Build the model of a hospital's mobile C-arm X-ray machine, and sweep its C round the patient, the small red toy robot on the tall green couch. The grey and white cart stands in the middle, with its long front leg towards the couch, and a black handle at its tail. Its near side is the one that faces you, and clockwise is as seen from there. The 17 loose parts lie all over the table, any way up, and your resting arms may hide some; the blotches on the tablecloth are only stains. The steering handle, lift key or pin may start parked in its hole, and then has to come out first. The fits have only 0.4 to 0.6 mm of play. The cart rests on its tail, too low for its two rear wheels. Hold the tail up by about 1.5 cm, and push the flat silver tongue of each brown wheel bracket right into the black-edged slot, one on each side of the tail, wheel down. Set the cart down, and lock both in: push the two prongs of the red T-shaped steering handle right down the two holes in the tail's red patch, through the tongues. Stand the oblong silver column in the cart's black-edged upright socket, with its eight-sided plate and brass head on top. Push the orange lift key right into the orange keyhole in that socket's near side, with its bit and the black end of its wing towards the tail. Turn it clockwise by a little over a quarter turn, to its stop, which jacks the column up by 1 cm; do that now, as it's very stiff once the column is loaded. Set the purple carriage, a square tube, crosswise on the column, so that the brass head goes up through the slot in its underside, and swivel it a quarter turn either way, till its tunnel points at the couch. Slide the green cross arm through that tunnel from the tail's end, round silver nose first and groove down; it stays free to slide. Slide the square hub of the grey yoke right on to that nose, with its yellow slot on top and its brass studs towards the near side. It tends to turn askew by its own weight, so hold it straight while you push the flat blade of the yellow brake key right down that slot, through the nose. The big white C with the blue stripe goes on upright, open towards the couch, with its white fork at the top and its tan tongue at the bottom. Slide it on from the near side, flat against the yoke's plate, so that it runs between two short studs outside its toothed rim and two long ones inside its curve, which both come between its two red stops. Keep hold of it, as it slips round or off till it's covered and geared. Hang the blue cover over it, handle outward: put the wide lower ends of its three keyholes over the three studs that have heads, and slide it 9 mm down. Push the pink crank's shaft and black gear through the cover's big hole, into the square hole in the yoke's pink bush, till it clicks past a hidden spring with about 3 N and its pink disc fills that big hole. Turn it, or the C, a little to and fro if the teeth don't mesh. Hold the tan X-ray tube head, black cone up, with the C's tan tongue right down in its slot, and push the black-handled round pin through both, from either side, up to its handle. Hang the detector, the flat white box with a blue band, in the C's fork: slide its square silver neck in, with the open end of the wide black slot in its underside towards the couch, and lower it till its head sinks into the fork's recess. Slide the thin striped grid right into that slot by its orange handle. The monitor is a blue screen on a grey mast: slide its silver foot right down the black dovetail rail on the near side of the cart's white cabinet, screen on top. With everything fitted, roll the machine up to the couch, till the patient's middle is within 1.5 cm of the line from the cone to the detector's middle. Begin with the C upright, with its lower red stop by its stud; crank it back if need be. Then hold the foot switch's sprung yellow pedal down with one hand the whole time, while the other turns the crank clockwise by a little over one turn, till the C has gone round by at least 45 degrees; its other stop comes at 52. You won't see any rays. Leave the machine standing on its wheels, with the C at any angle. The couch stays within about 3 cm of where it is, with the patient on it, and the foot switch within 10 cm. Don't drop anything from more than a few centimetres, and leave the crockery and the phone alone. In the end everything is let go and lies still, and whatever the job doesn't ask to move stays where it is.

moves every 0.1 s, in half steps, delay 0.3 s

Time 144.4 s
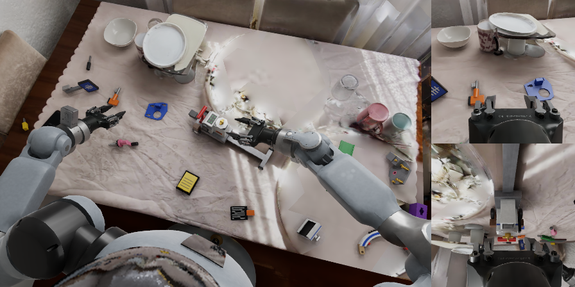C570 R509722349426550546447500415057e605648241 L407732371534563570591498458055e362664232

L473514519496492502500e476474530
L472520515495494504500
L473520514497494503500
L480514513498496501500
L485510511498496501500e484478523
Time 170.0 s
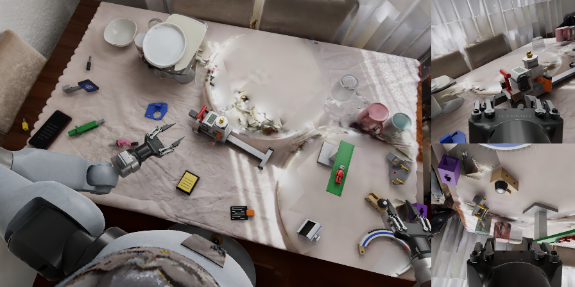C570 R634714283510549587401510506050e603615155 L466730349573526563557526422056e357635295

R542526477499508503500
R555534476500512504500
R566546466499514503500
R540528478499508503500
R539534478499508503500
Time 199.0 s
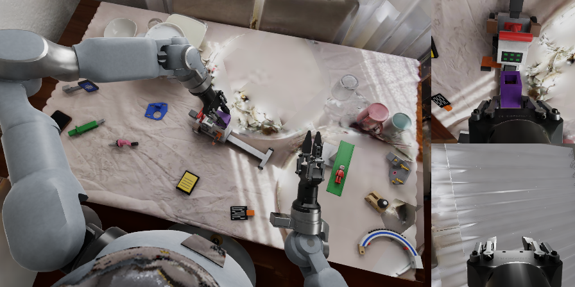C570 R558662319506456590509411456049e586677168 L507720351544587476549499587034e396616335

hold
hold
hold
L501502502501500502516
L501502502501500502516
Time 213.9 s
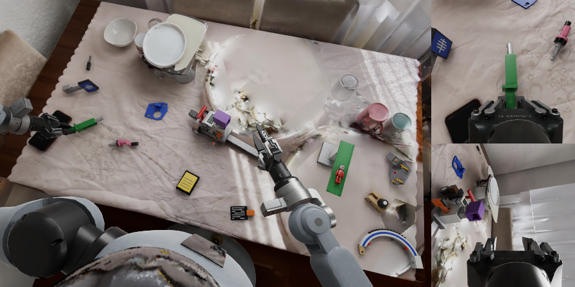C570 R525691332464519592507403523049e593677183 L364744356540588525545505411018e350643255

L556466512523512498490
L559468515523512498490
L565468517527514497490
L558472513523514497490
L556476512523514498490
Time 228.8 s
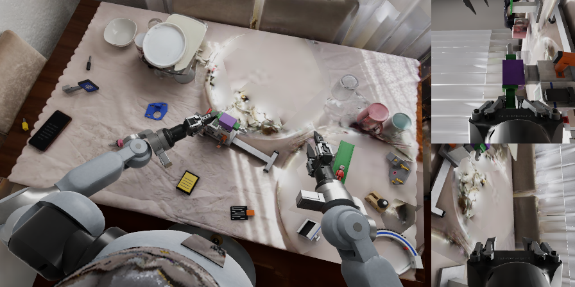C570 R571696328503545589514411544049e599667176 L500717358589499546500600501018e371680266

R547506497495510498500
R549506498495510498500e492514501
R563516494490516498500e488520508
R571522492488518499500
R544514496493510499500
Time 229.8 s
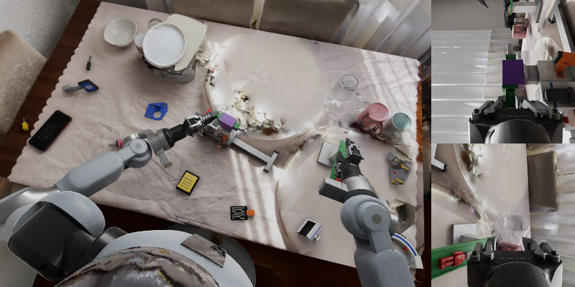C570 R598706324525560576523420555049e597672179 L500717358589499546500600501018e371680266

R555522495490514498500e483528521
R571526492488518499500
R545514498493510499500
R545514498495510498500e485524520
R556524493490514498500e479532527
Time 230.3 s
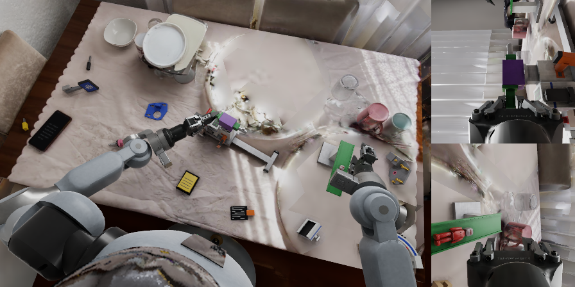C570 R613711322535566567529425559049e594676184 L500717358589499546500600501018e371680266

R568530491488518499500
R545516498493512499500
R543516498493512499500e484522527
R552528494490514498500e476530535
R566532495491516500500
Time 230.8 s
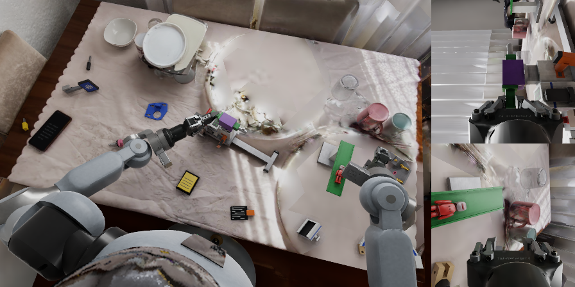C570 R625715321543569558534428560049e592680189 L500717358589499546500600501018e371680266

R544518496493510499500
R544520496493510499500e484518529
R550532495490514498500e478524538
R555538495491516500500
R540522497496510500500
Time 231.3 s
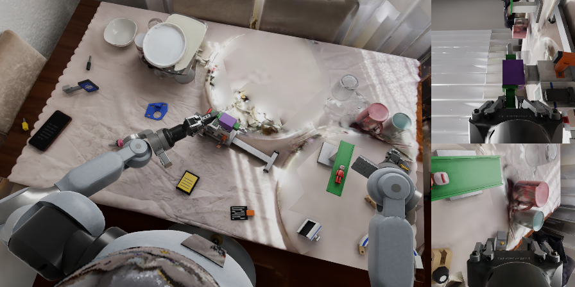C570 R638721319551572547539432562049e590684197 L500717358589499546500600501018e371680266

R533518496496508500500
R530518498495508498500e483516530
R528518499495506498500e476518530
R518518501496506502500
R521512497498506501500
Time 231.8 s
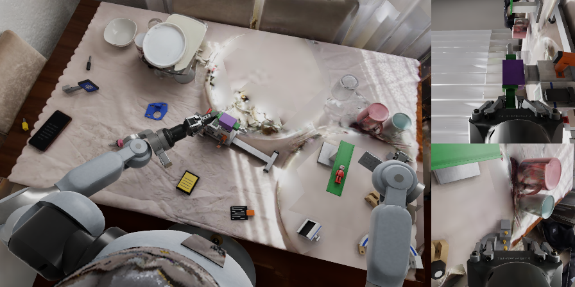C570 R649728317556574537544435562049e587687203 L500717358589499546500600501018e371680266

R516506502497504499500
R509504500e485510515
R507502501e481514515
R508508499501504502500
R513512494
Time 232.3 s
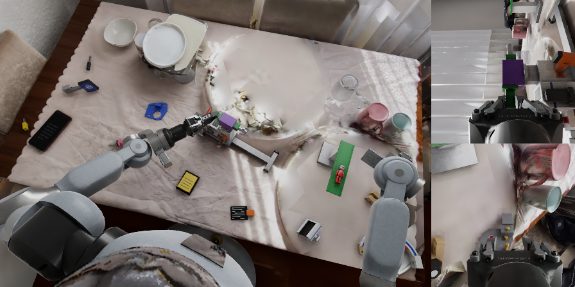C570 R653731317557575533546437563049e585689207 L500717358589499546500600501018e371680266

R513508499497504499500
R509502500
R502498504e492504508
hold
hold
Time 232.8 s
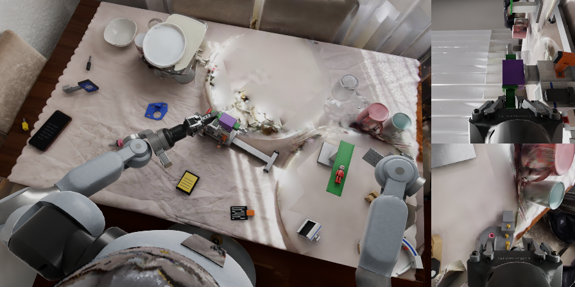C570 R655733317558575531548438562049e582690210 L500717358589499546500600501018e371680266

hold
hold
R502506499
R505510502
R505510502
R505510502
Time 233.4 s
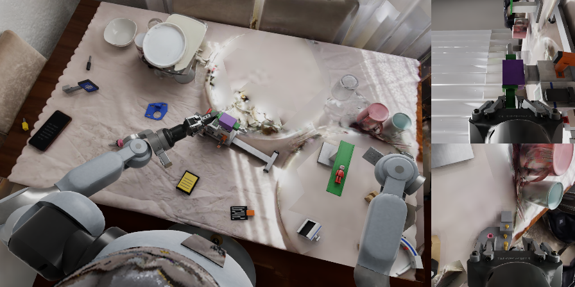C570 R655733317558575531547438562049e582691211 L500717358589499546500600501018e371680266

R507508506
R507510506e486508513
R508508508e487508515
R507510506
R508512503501500502500
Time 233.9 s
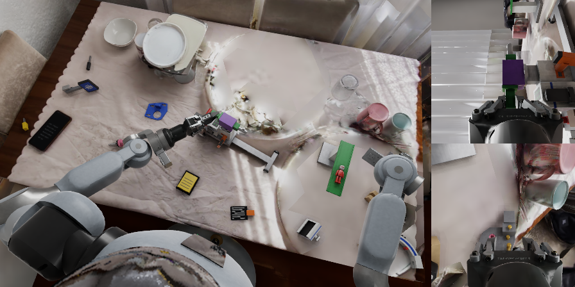C570 R657736318558575531547438563049e581691212 L500717358589499546500600501018e371680266

R509510505
R510508507
R510508509
R509508509
R508506508
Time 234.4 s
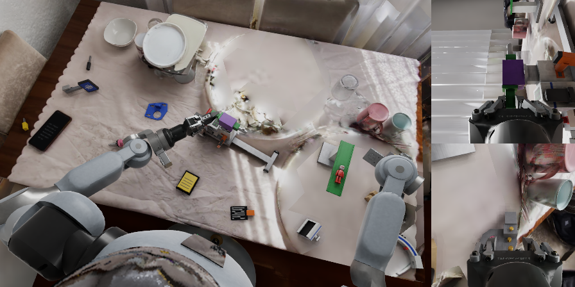C570 R658739318557576531548438563049e580692214 L500717358589499546500600501018e371680266

R508506508
R508506508
R508506508
R508506508
R508506508e493502514
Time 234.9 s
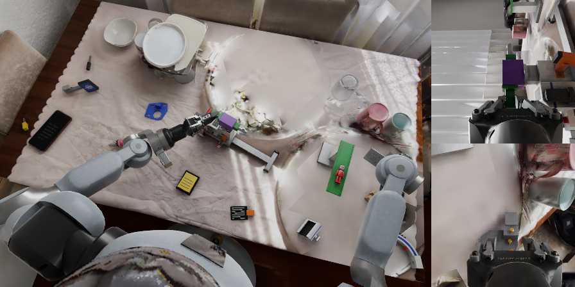C570 R660742319557576531548438563049e579692216 L500717358589499546500600501018e371680266

R506504508e495502513
R502502505
R504496505
R502496504500500500460
R502496504500500500460
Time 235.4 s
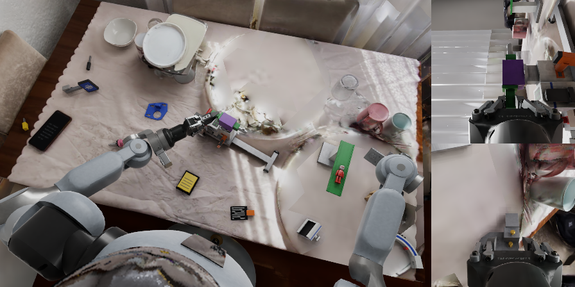C570 R662744320557576531548439563049e579692217 L500717358589499546500600501018e371680266

R500496504500500500463
R499500503500500500473
R499500503500498500473
R499500503500498500472
hold
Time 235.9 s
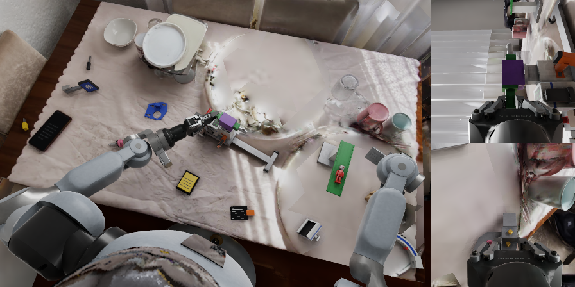C570 R662743320557576531548438562029e579692218 L500717358589499546500600501018e371680266

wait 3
R498494501
R498488501
R496466502
R495446502504498498490
R482420508509494496490
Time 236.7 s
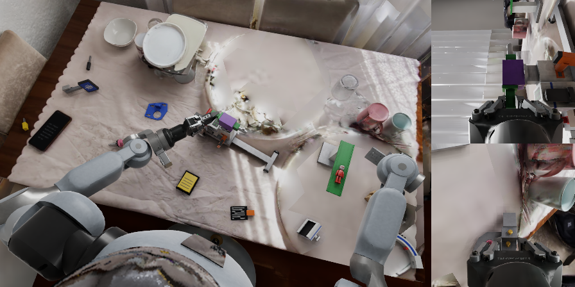C570 R661743320557576531548439563029e579692217 L500717358589499546500600501018e371680266

R466410507512490497490
R450406505514486498490
R442400506516486497490
R431404507518484496490
R423410508518480496490
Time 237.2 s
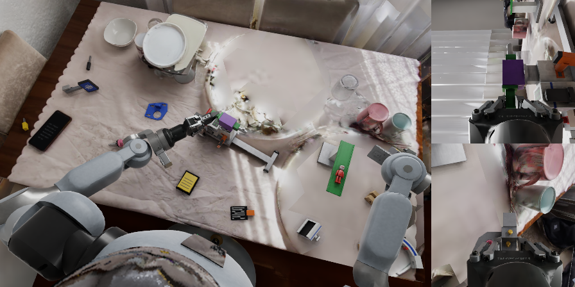C570 R655729321555575538544436563029e580691213 L500717358589499546500600501018e371680266

R415424505521478497490e494504442
R408430506523478497490e489504437
R420448503520480496490
R429458503518482496490
R436464500516484497490
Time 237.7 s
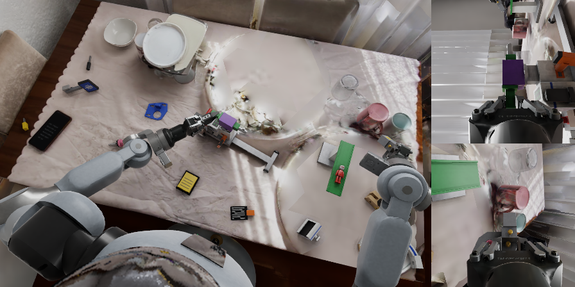C570 R633707324547565560532424557029e578693200 L500717358589499546500600501018e371680266

R461476500510490498490
R459480501511490500490
R445476505514486498490
R429476503517484499490
R455484502511490500490
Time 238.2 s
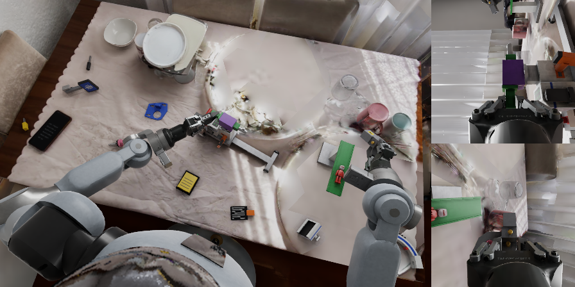C570 R619700325539557572524418552029e574695191 L500717358589499546500600501018e371680266

R457486502511490500490
R443482504516486497490
R426488502517482499490
R454494501509490500490
R456494500510490498490
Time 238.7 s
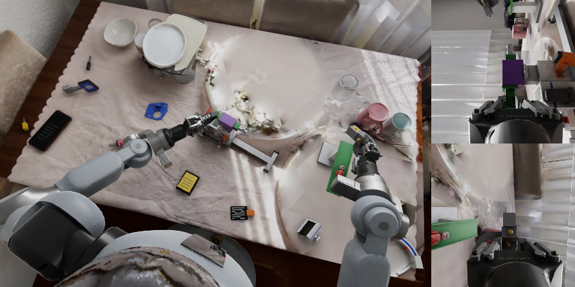C570 R603696327529546584516411543029e568696183 L500717358589499546500600501018e371680266

R441492505516486497490
R422500502515482500490
R452502500509490500490
R454502501511490500490
R441502505514486498490
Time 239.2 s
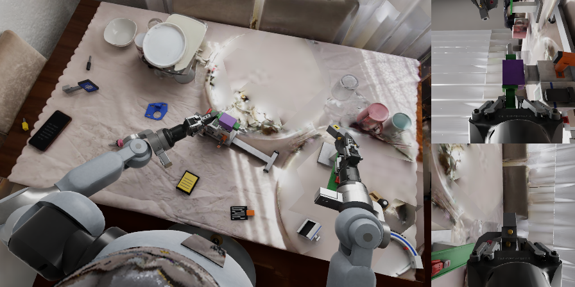C570 R588695328518535592510406534029e562696175 L500717358589500546500600501018e371680266

R425514503514482498490
R454510501508488499490
R456516500509490500490
R445514505514486498490
R426528502513482501490
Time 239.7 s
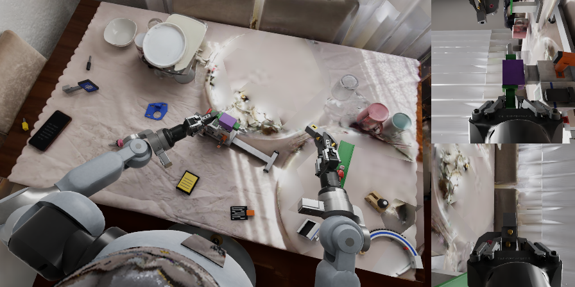C570 R574696328507526596505403525029e557695169 L500717358589500546500600501018e371680266

R459518501509490500490
R461526502506492499490
R451532504512488497490
R435544503513486499490
R444554503511488500490
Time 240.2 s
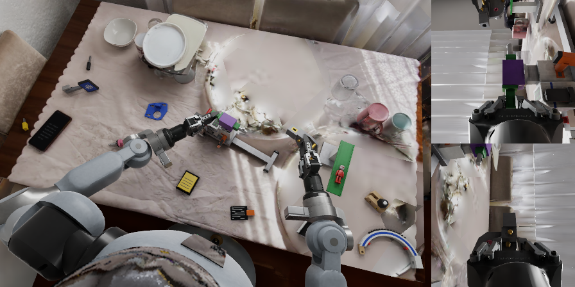C570 R562699330496514599501401514029e554695166 L500717358589500546500600501018e371680266

R449556503509488500490
R457554502507490501490
R473530503504494500490
R476522506504494498490
R478516510508494499490
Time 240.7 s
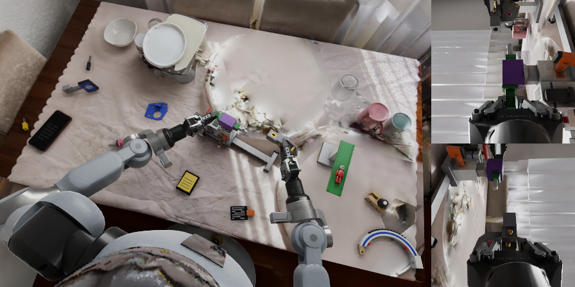C570 R547712330485504599500400505029e552696166 L500717358589500546500600501018e371680266

R477520508506496499490
R481518506
R485508507502498499490
R490502507
R491498509
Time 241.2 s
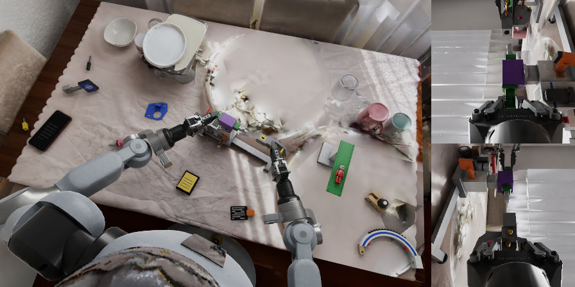C570 R541718331481502598500400502029e551697169 L500717358589500546500600501018e371680266

R489498509504498500490
R489498509
R494500507
R494494507
R497492508
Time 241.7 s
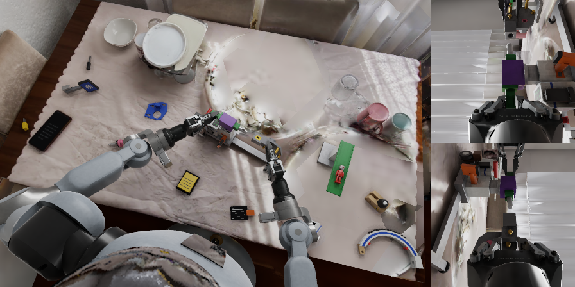C570 R539719332479500598500400500029e550698170 L500717358589500546500600501018e371680266

R498492505
R502494504
R503494503
R502494504
R502494504
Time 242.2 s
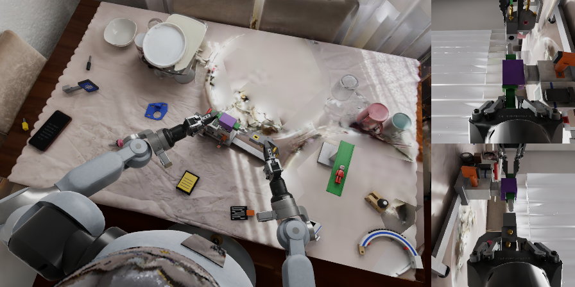C570 R538719333479500598499400500029e550698171 L500717358589500546500600501018e371680266

R503494503
R503494503
R502494504
R502494504
R502494504
R503494503
R503494503
R501496502
R501496502
R501496502
R501496502
R501496502
R501496502
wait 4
R497496499
R496496500
R493498499
R491500500
R489502500
R488504503
R490506502
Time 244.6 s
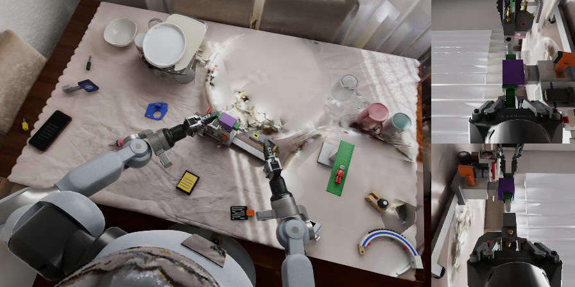C570 R537717334479499598499400499029e549699171 L500717358589500546500600501018e371680266

R492506501
R496504502
R498504501
hold
hold
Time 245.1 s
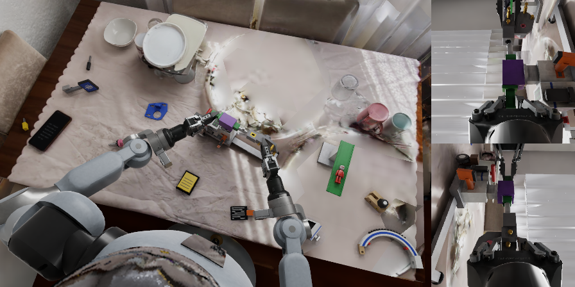C570 R535717334479499598499400499029e548699172 L500717358589500546500600501018e371680266

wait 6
R498502501
R495502504
R495500504
R495500504
R497500503
R495500504
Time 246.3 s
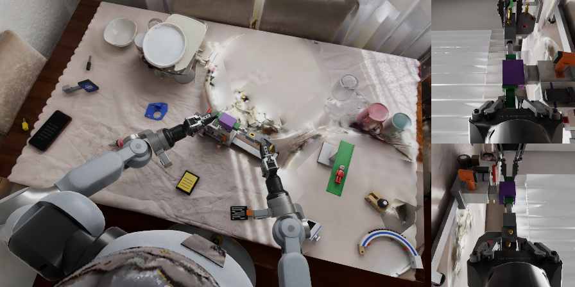C570 R534718335479500598500400499029e548699172 L500717358589500546500600501018e371680266

R495500504
R492500506
R490500507
R488500508
R488500508
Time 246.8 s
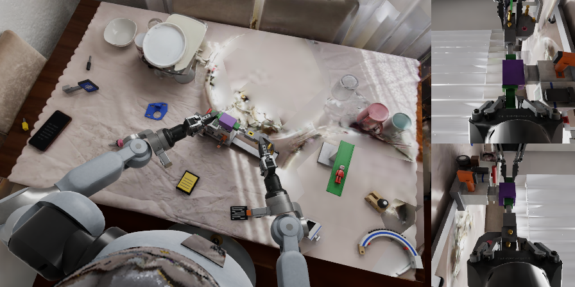C570 R533718336479499598499400499029e547700173 L500717358589500546500600501018e371680266

R491500504
R491500504
R490502507e510500507
R490500507e511500506
R489500505
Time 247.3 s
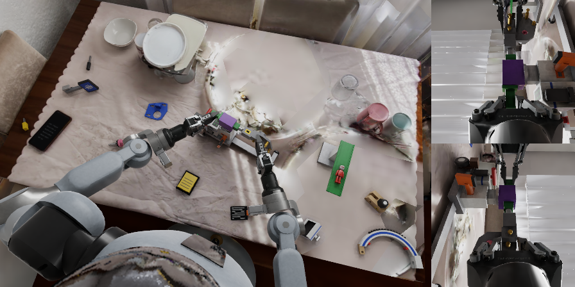C570 R531718337479500598499400499029e546701175 L500717358589500546500600501018e371680266

R487500506
R489500505
R487500506
R485500507
R483500506e510500507 L502500495
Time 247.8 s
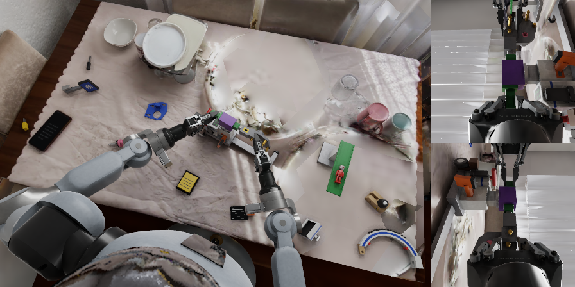C570 R529718339480499598499400499029e547701176 L500717358589500546500600501018e371680266

R483500506e512500508 L502500495
R484500503 L503500492
R487500499 L505500491
R488500499 L505500491
R490500498 L505500491
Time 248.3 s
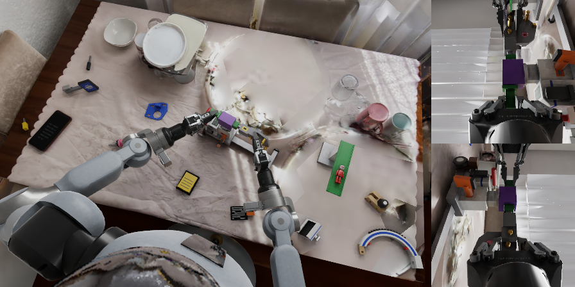C570 R528718340480499598499400499029e548701177 L499717359588500547500600501018e371680266

R490500498 L506500493
R490500498 L504500494
R490500498 L504500494
R490500498 L504500494
R491500500 L504500494
R489500500 L504500494
R488500503 L504500494
R487500506 L504500494
R485500507501498502490 L505500491
R485500507 L505500491
R486500504e510500507 L505500491
R487500501e511500504 L507500490
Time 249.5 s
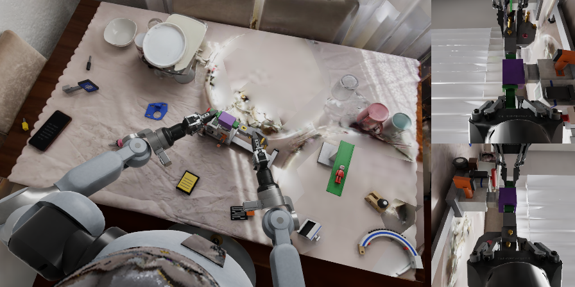C570 R528718341480499598499400499029e548701178 L499717359588500547500600501018e371680266

R487500499 L506502489
R488500499 L506502489
R488500499 L507500490
R489500500 L507500490
R491500500 L507500490
